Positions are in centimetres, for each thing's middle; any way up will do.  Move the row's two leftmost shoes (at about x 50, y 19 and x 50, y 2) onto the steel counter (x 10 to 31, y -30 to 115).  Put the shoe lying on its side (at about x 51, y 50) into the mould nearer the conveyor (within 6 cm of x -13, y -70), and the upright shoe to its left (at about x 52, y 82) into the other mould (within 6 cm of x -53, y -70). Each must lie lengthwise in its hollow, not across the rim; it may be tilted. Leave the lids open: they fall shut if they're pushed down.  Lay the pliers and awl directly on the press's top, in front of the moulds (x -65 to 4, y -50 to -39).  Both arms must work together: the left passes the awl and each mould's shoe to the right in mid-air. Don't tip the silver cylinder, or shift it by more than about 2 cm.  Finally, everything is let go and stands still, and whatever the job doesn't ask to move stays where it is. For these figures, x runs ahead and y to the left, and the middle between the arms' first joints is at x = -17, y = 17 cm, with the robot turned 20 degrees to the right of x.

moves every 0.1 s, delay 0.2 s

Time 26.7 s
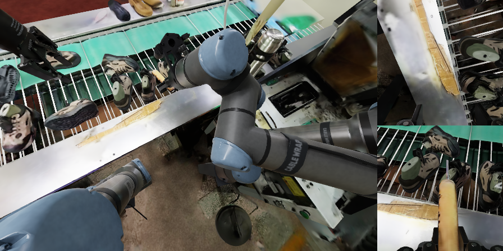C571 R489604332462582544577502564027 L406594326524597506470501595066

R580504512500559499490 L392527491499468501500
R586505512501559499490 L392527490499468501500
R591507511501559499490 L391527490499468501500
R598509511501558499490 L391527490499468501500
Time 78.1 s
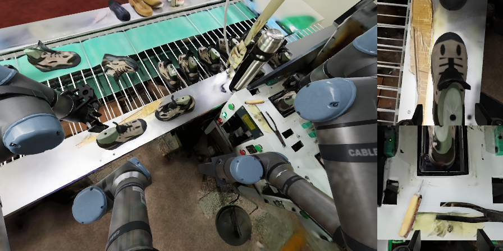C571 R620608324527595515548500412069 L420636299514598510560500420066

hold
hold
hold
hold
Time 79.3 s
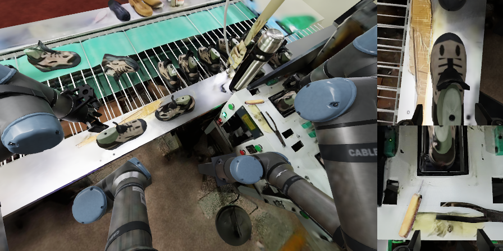C571 R620608324527595515548501412069 L420636299514598510560499420066

done
